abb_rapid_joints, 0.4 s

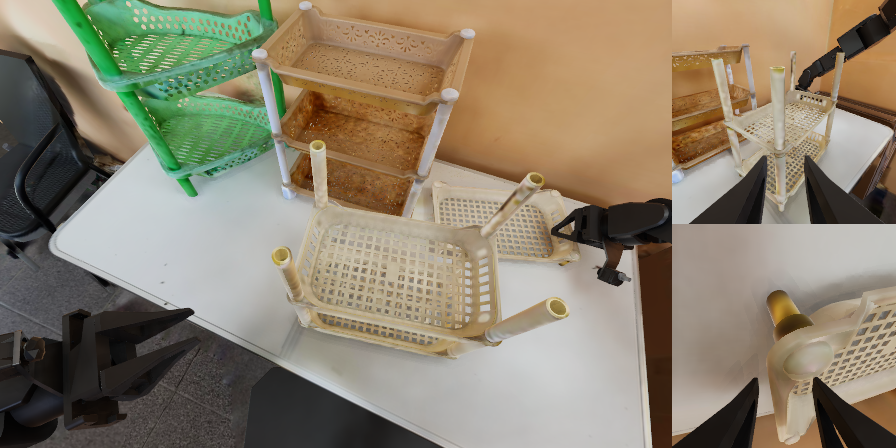R joints -33 62 68 -68 84 -1 -34, 520 -458 26, 35 22 -91, 10 96 27, 42. L joints -41 -36 20 124 36 -58 2, 279 184 265, 43 -90 -4, -90 -43 0, 29. Torso joints 40. Base. Camera 219 26 586, 50 0 -87, 0 -100 0
T_ROB_R: MoveAbsJ [-33.2,62.2,67.8,-68.3,83.9,-0.6,-33.6], vmax, fine, tool0;
T_ROB_R: g_MoveTo 41.5;
T_ROB_L: MoveAbsJ [-40.5,-36.4,20.0,123.8,36.5,-58.4,2.0], vmax, fine, tool0;
T_ROB_L: g_MoveTo 28.7;
Set_torso [40.0];
Set_base [0.0,0.0,0.0];

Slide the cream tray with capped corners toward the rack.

T_ROB_R: MoveAbsJ [-33.2,62.2,68.0,-68.1,84.3,-0.7,-33.5], vmax, fine, tool0;
T_ROB_R: g_MoveTo 42.5;
T_ROB_L: g_MoveTo 29.0;
